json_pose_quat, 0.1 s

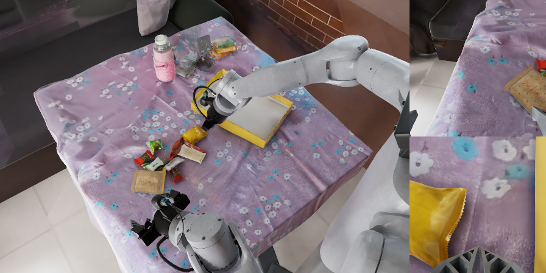R 530 -213 24, 34 -1 -94, -4 -100 0, 0. L 460 205 183, 81 -9 -57, -14 -99 -3, 83. Camera 170 431 959, 30 -51 -80, -85 -52 2
{"right": {"position": [0.530, -0.213, 0.024], "rotation": [0.002, 0.984, -0.020, 0.175], "gripper": 0.000}, "left": {"position": [0.460, 0.205, 0.183], "rotation": [0.017, 0.884, -0.070, 0.462], "gripper": 0.083}}

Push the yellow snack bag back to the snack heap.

{"right": {"position": [0.533, -0.202, 0.021], "rotation": [0.003, 0.985, -0.018, 0.173]}}
